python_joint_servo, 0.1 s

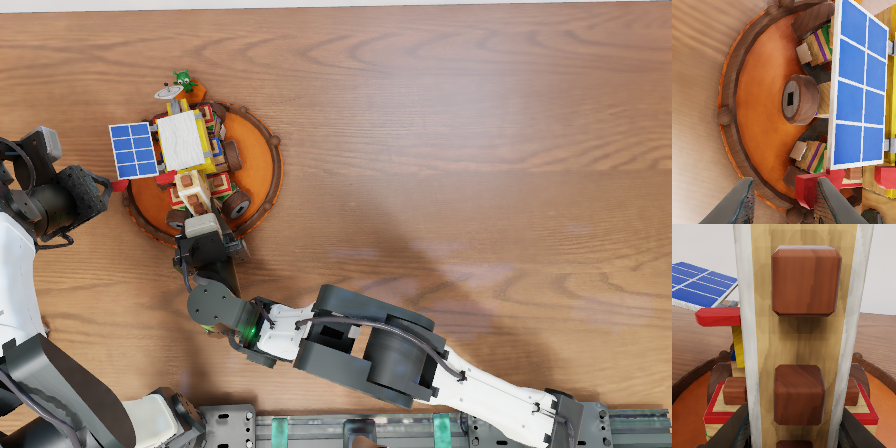R joints 71 146 81 65 55 -1, 320 235 95, 97 26 0, 26 -97 2, 34. L joints 30 87 60 -39 28 1, 328 369 153, 56 -20 -81, 30 -86 41, 28. Camera 23 33 887, 32 0 -95, -1 -100 0
right.servo_j([1.245, 2.555, 1.416, 1.132, 0.963, -0.010])
right.gripper.move(0.034)
left.servo_j([0.532, 1.521, 1.054, -0.689, 0.489, 0.021])
left.gripper.move(0.028)

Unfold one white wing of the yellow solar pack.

right.gripper.move(0.033)
left.servo_j([0.587, 1.619, 1.008, -0.629, 0.704, 0.066])
left.gripper.move(0.027)
